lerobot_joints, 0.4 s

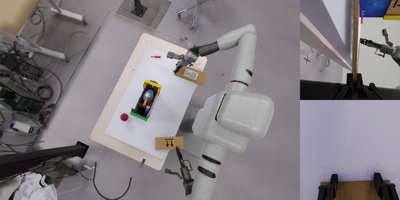R joints 50 81 -86 -112 108 34 -36, 327 -351 17, 26 1 -97, 5 -100 1, 56. L joints 31 66 65 -84 -120 -15 -75, 78 223 14, 65 -74 -14, 9 -11 99, 5. Camera 313 192 1240, 8 -17 -98, -91 -42 0
{"right_j1.pos": 49.9, "right_j2.pos": 81.0, "right_j3.pos": -86.3, "right_j4.pos": -111.7, "right_j5.pos": 108.2, "right_j6.pos": 34.1, "right_j7.pos": -35.5, "right_grip.pos": 77, "left_j1.pos": 31.3, "left_j2.pos": 66.1, "left_j3.pos": 65.2, "left_j4.pos": -83.6, "left_j5.pos": -120.2, "left_j6.pos": -14.5, "left_j7.pos": -75.0, "left_grip.pos": 7}

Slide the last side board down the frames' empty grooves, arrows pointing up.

{"right_j1.pos": 49.9, "right_j2.pos": 81.0, "right_j3.pos": -86.3, "right_j4.pos": -111.7, "right_j5.pos": 108.2, "right_j6.pos": 34.1, "right_j7.pos": -35.5, "right_grip.pos": 77, "left_j1.pos": 34.0, "left_j2.pos": 66.6, "left_j3.pos": 62.3, "left_j4.pos": -84.7, "left_j5.pos": -119.6, "left_j6.pos": -14.2, "left_j7.pos": -74.6, "left_grip.pos": 0}
